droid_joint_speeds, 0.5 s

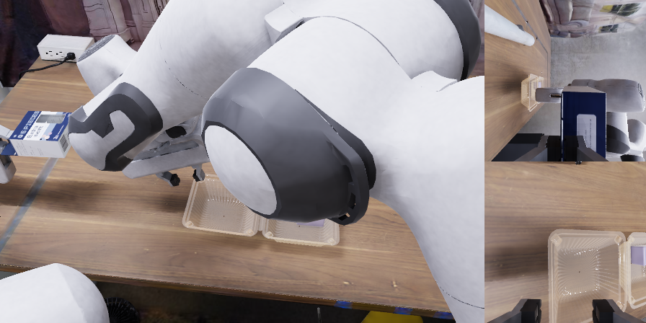R joints 57 40 -12 -94 -9 115 99, 460 167 106, -1 -41 -91, -4 -91 41, 39. L joints 42 46 5 -95 -53 61 107, 451 466 175, 0 -100 0, 0 0 100, 2. Camera -114 9 717, 71 7 -70, 10 -99 1

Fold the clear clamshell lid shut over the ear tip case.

[0.00, -0.01, -0.01, -0.02, 0.00, 0.01, 0.00, 0.50, -0.01, 0.00, 0.01, 0.00, 0.00, 0.00, 0.00, 1.00]
